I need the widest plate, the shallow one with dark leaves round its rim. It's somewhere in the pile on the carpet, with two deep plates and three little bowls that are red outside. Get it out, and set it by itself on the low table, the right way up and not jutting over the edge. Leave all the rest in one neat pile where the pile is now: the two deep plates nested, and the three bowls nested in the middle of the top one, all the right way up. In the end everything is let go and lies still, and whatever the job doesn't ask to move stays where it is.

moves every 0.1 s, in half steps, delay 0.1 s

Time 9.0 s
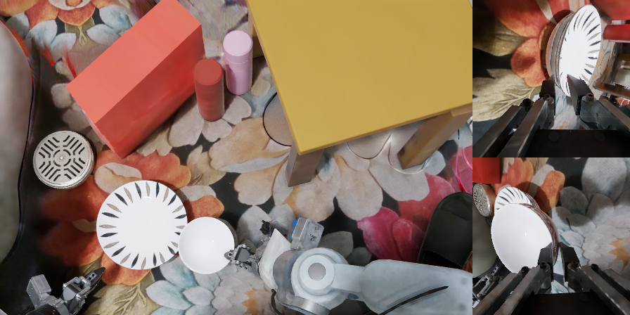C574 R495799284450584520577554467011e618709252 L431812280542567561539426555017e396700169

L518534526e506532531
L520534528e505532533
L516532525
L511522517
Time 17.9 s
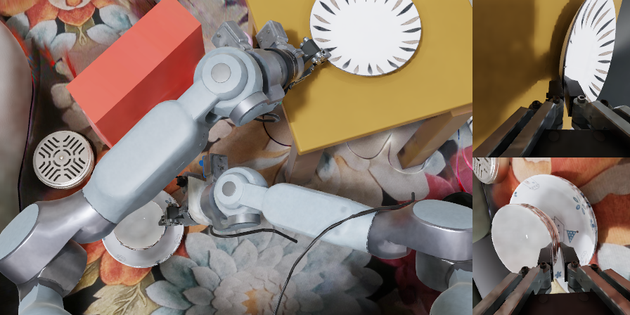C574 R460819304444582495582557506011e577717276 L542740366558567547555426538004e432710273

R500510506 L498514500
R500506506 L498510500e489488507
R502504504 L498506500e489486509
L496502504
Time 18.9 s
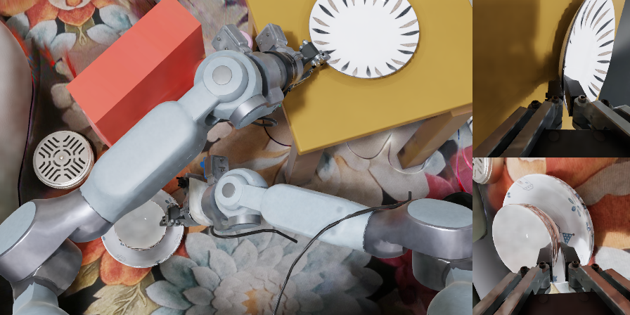C574 R459821304443582495582557506023e577716276 L542741366558566547555425538013e430708274

R506494500 L495500494
R516484503 L487490489e478486502
R524478504 L479484484e472484502
R528468504e535478513 L472472480
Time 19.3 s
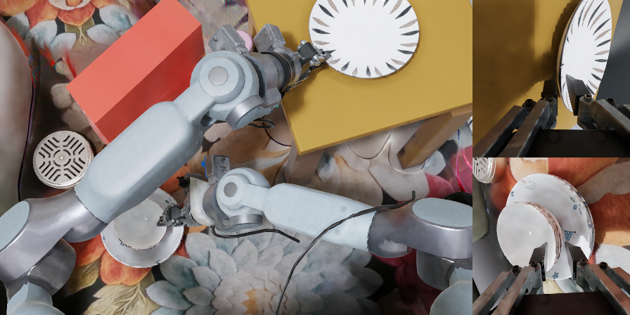C574 R461818304443582496582557506025e579715277 L540738365558566547554425538014e427707273

R528462502e537474513 L470466471
R528456498 L468452471
R521450490 L466442471
R511452487 L474448478
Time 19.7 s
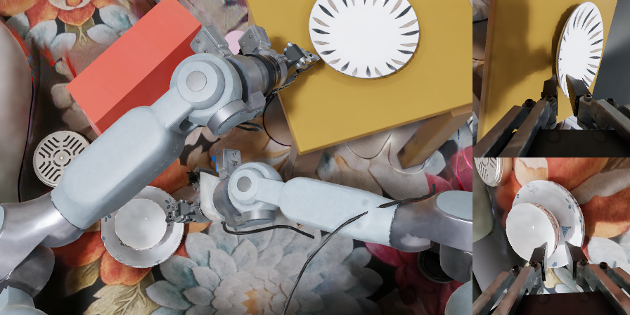C574 R466809304443582496582557506025e586711278 L533729359558567547555426538014e421705272

R507460489 L481462482
R505480492 L491484489
R504496498 L496496496
R506502500 L498504498
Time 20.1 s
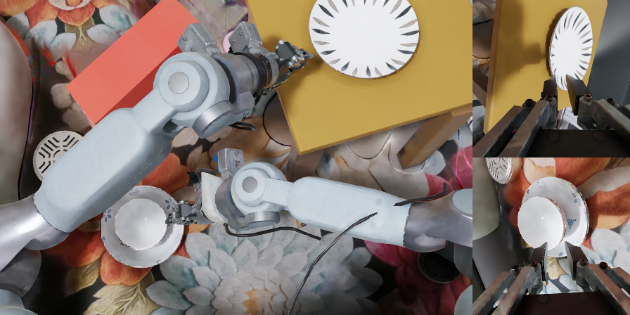C574 R466803302443582496582557506025e590710278 L531724357558566547554425538014e418703272

R506502502 L498504498
R506504502 L496504498
R506504502 L496506498
R506502500 L498504498
R506502500
hold
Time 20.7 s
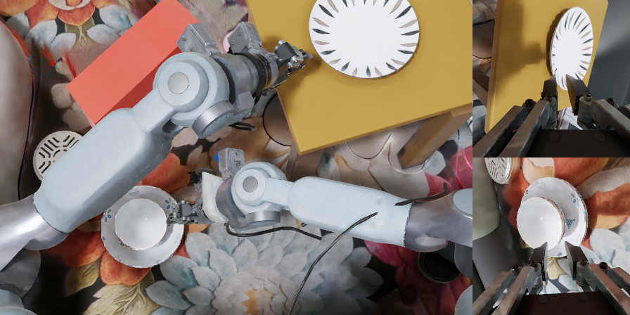C574 R467804303443582496582557506025e590710278 L531724357558566547555425538014e418703272

hold
hold
hold
hold
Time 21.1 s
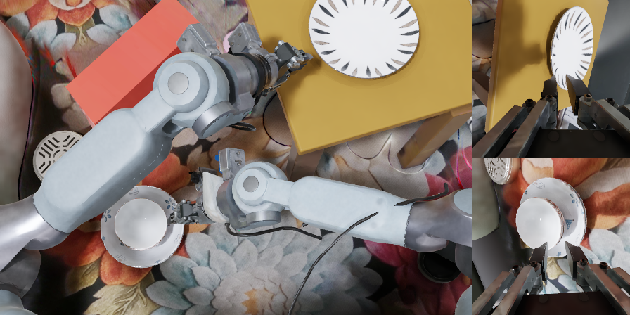C574 R467804303443582496582557506025e590709278 L531724357558566547555425538014e418703272

hold
hold
hold
hold
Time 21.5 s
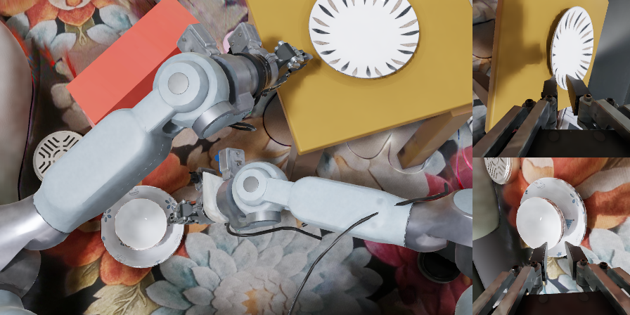C574 R467804303443582496582557506025e590709278 L531724357558566547555425538014e418703272

hold
hold
hold
hold
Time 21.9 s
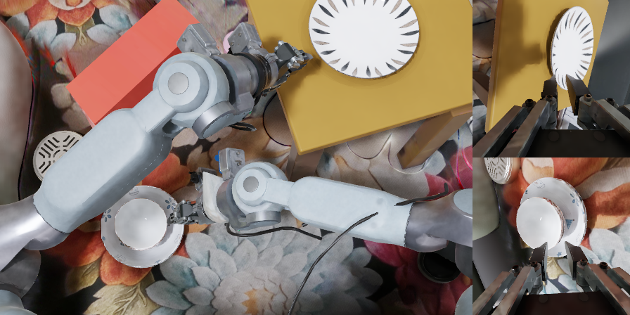C574 R467804303443582496582557506025e590709278 L531724357558566547555425538014e418703272

done
